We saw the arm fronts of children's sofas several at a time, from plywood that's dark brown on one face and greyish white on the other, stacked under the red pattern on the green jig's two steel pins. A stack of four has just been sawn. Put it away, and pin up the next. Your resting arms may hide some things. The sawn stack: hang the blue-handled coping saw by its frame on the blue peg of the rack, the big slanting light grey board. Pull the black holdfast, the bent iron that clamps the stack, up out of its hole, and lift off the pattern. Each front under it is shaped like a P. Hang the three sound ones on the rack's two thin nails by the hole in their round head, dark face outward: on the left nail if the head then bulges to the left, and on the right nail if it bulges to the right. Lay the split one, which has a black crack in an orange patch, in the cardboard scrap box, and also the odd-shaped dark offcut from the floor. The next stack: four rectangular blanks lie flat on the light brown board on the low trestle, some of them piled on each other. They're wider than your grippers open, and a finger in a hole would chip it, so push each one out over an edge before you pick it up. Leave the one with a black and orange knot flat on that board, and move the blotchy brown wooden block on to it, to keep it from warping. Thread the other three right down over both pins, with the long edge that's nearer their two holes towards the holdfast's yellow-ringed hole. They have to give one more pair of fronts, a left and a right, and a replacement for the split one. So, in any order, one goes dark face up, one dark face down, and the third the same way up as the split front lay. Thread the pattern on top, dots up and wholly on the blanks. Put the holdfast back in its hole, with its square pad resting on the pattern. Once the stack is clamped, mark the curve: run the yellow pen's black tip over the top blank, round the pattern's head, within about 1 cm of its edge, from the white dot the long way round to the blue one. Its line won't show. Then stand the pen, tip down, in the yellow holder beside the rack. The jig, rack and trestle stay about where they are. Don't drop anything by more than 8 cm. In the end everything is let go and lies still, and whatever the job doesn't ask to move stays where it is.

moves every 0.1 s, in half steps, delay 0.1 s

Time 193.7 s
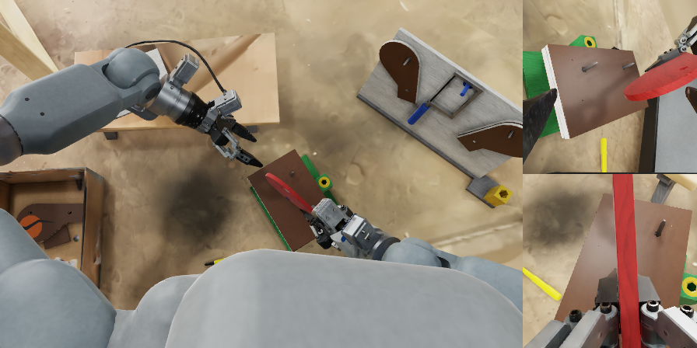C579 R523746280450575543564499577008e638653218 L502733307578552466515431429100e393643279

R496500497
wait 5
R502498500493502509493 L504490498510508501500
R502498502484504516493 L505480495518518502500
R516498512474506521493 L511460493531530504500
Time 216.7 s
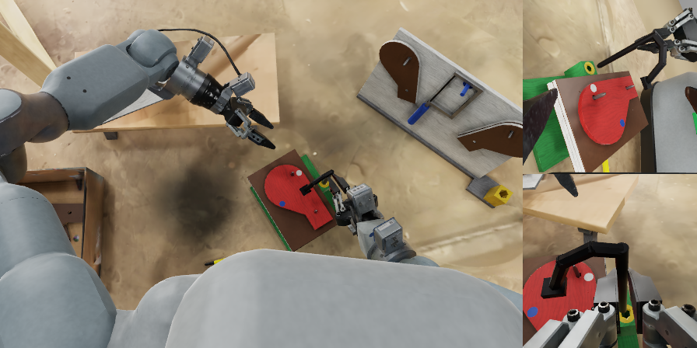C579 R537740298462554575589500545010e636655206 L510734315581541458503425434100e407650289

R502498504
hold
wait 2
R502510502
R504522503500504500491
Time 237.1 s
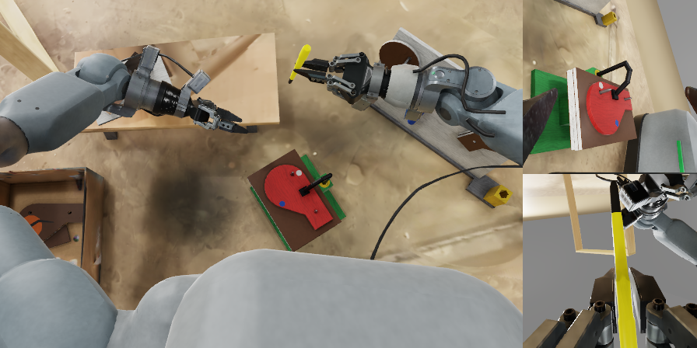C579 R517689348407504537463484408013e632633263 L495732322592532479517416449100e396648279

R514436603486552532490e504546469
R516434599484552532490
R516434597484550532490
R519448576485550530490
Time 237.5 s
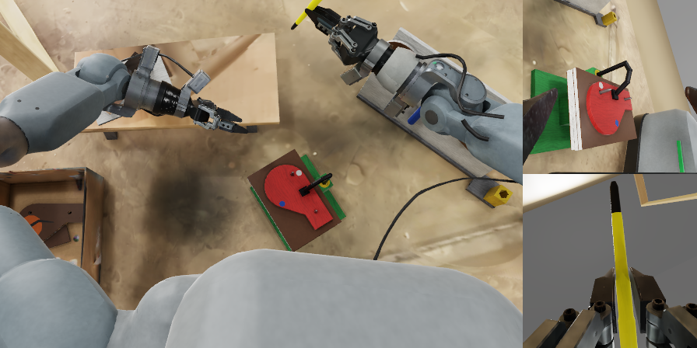C579 R522679368426493567439465429013e632640260 L495732322592532479517416449100e396648279

R527464559485554526490e486550486
R549496522480554519490e496554464
R564512494480554515490
R578538460478552505490
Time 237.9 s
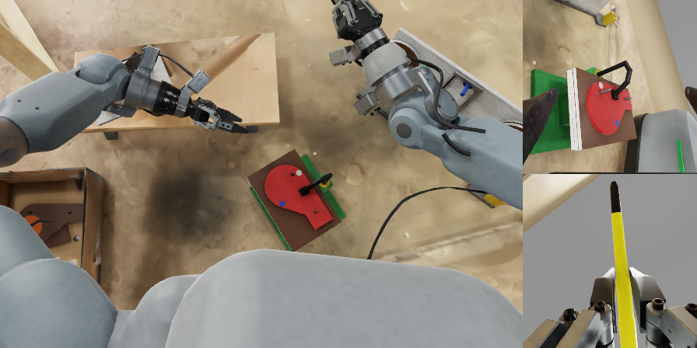C579 R535678375461496592422449464013e631647255 L495732322592532479517416449100e396648279

R579554436478544501490e509534444
R579568424478540499490e508544433
R584570425479540496490
R580564428479538496490
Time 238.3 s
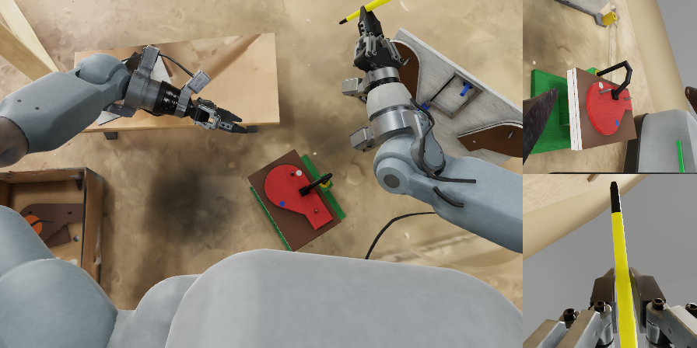C579 R553690362492511599414449499013e632654245 L495732322592532479517416449100e396648279

R582566428479538496490e493540444
R582568426479538494490e486552437
R584574425477540497490
R582568428479540496490
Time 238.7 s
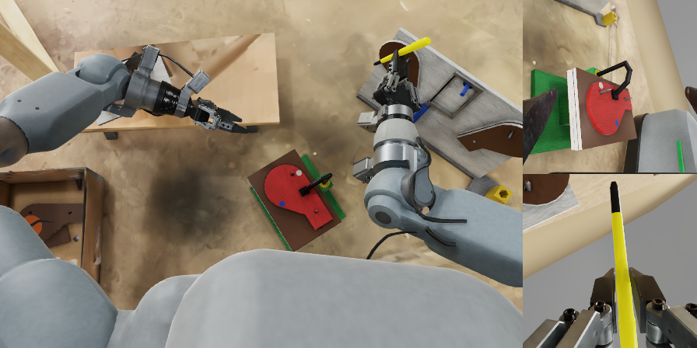C579 R571705347521526594416455531013e631661235 L495732322592532479517416449100e396648279

R580566430479540496490e476548451
R582568430479540496490e469554439
R588572425479542496490
R588572427479540494490
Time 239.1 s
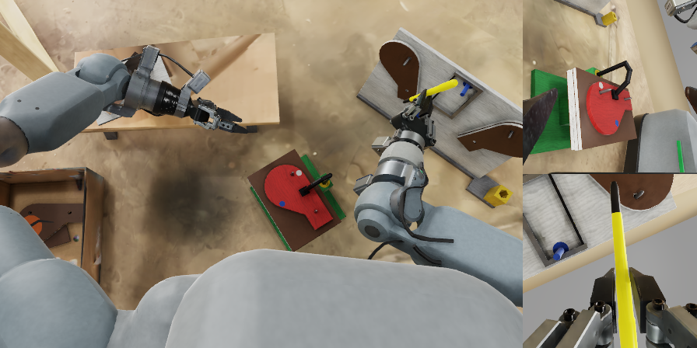C579 R589718331548538579428465560013e624670224 L495732322592532479517416449100e396648279

R586570429479540494490e432572405
R590572425479542494490e403584381
R595578418479544494490
R595576420479544494490
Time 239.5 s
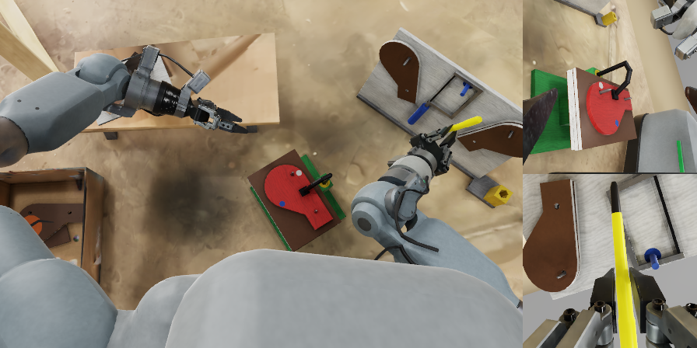C579 R608733316572545553450480584013e607684208 L495732322592532479517416449100e396648279

R595574420477544495490e390552441
R587570423479540494490e398544460
R580564430481536494490
R558548449485526496490
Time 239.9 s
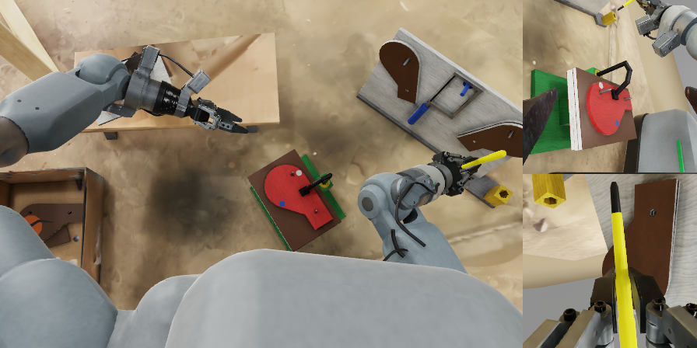C579 R623745303583547529471493595013e593691200 L495732322592532479517416449100e396648279

R540532465490520497490e443518497
R518516482496510498490e455514495
R503510490
R502502496
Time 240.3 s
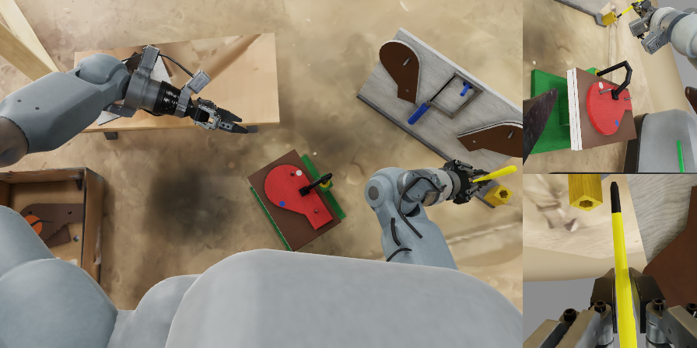C579 R628749299586547520478497598013e586693200 L495732322592532479517416449100e396648279

hold
hold
R522504495502502496490
R543506491503502492490
R571508483503500488490e490498481
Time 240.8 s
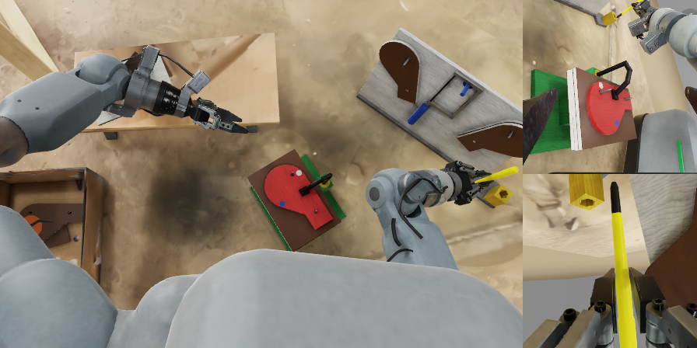C579 R634749299588543521478496598013e585693198 L495732322592532479517416449100e396648279

R582508480502500486490e487498477
R573516473501504488490
R562512480503502488490
R543514487501500492490
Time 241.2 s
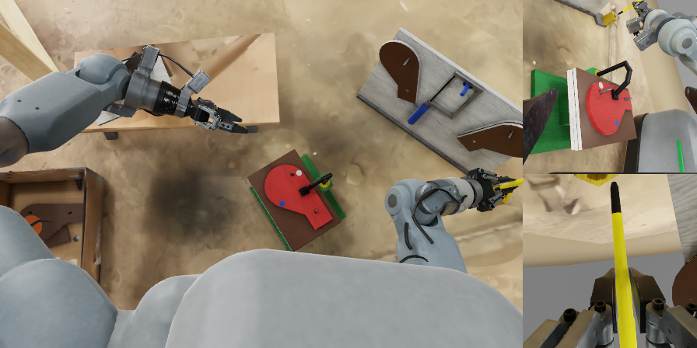C579 R646751296591536522478496598013e585693196 L495732322592532479517416449100e396648279

R527520491499500494490e484506502
R511528495e472510505
R501536492
R498534496
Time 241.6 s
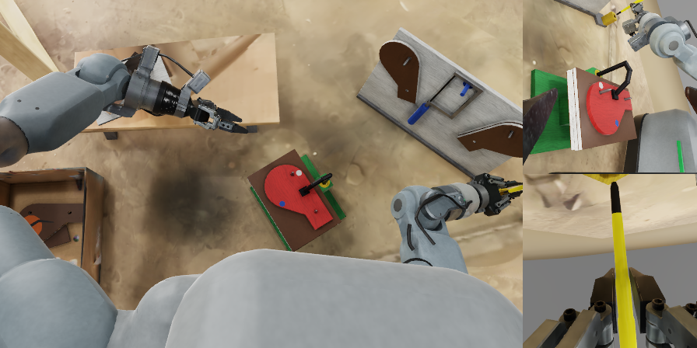C579 R649756294592533522478496598013e583693197 L495732322592532479517416449100e396648279

R498534500
R496542500
R496546498
R494544497
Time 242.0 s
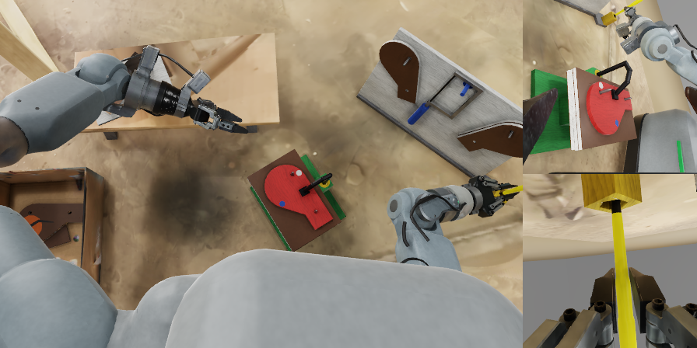C579 R649764294592533522478496598013e581695200 L495732322592532479517416449100e396648279

R494540499
R496524500
R498510498
hold
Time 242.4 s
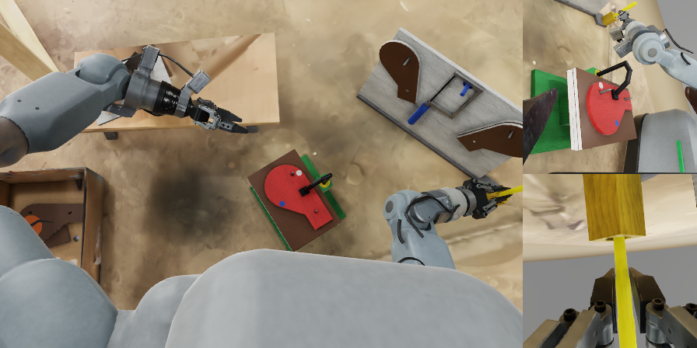C579 R649768294592533522478497598013e580695202 L495732322592532479517416449100e396648279

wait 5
R498500500500500502522
R498500500500500502522
R500498500500500500518
R500500500500500500505
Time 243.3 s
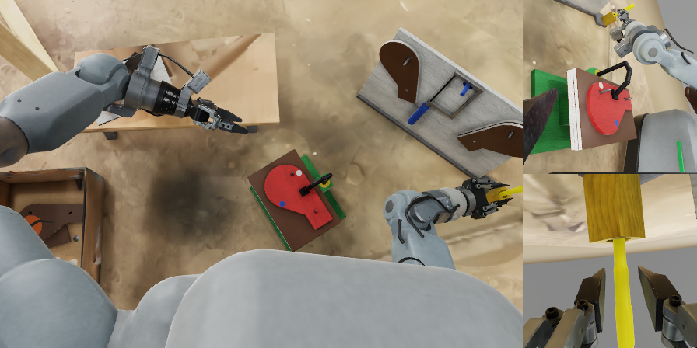C579 R649768294592534522479496598034e580695202 L495732322592532479517416449100e396648279

hold
hold
hold
hold
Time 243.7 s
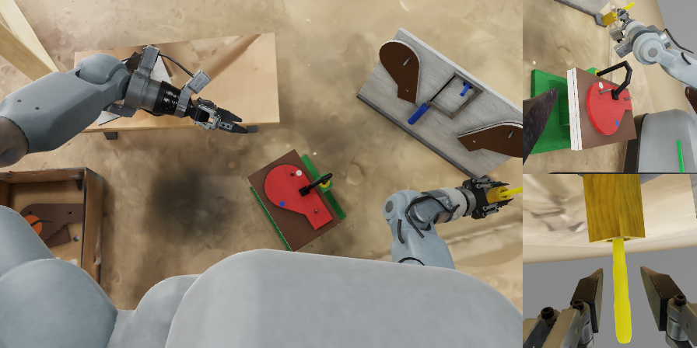C579 R649768294592534522479496598034e580695202 L495732322592532479517416449100e396648279

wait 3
R479492494
R459484491
R450484490
R457484493
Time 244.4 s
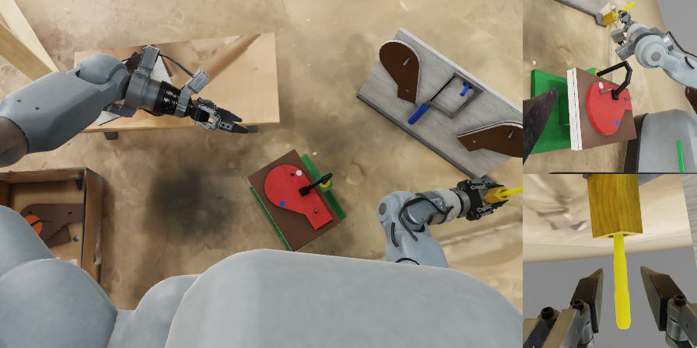C579 R642766293592534521479496598034e578695200 L495732322592532479517416449100e396648279

R477490495
R492498499
hold
hold
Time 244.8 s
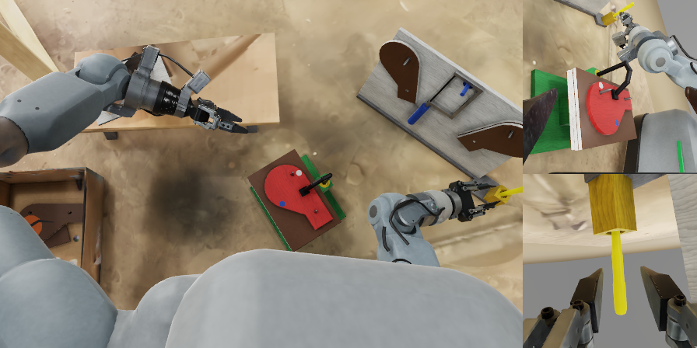C579 R639765292591534522478496598034e577695198 L495732322592532479517416449100e396648279

hold
hold
hold
hold
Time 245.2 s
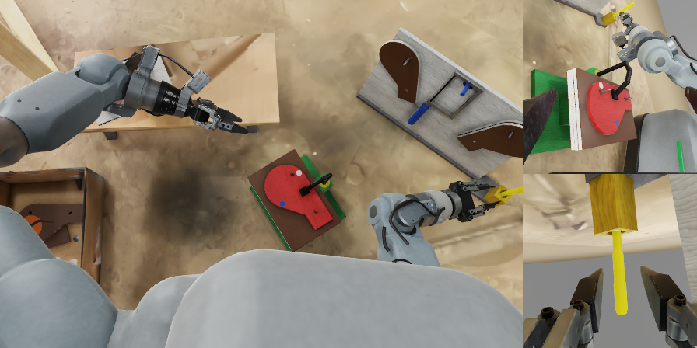C579 R639765292592534521479496598034e577695198 L495732322592532479517416449100e396648279

hold
hold
hold
hold
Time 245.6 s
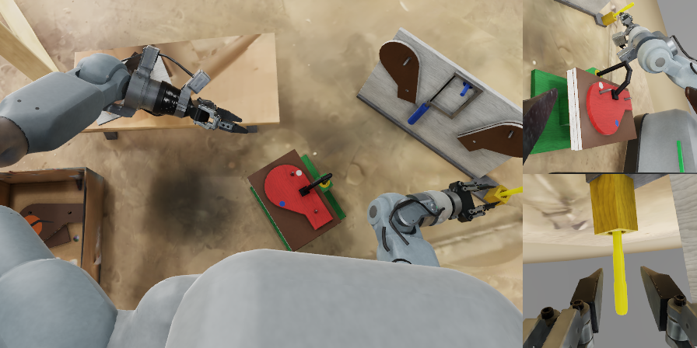C579 R639765292592534521479496598034e577695199 L495732322592532479517416449100e396648279

hold
hold
hold
hold
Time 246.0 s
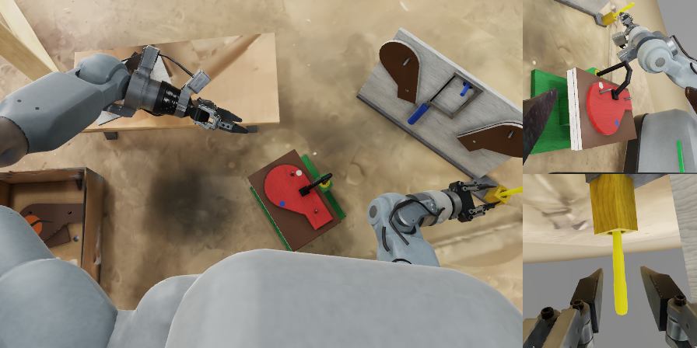C579 R639765292592534521479496598034e577695199 L495732322592532479517416449100e396648279

done
